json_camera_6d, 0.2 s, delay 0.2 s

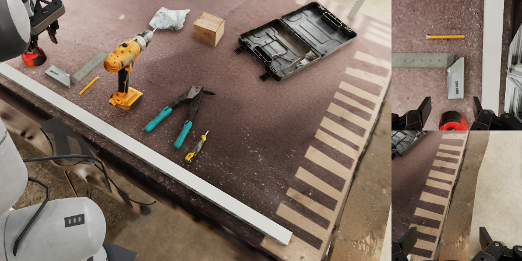R 517 89 526, 10 5 99, 94 32 -11, 88. L -481 -270 938, -6 51 86, -51 72 -46, 63. Camera 854, 7 -51 -86
{"right": {"position": [0.517, 0.089, 0.526], "rotation": [0.324, -0.946, 0.015, 0.940, 0.321, -0.115], "gripper": 0.088}, "left": {"position": [-0.481, -0.270, 0.938], "rotation": [0.856, 0.471, -0.213, -0.513, 0.723, -0.463], "gripper": 0.063}}

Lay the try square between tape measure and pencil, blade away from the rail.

{"done": true}
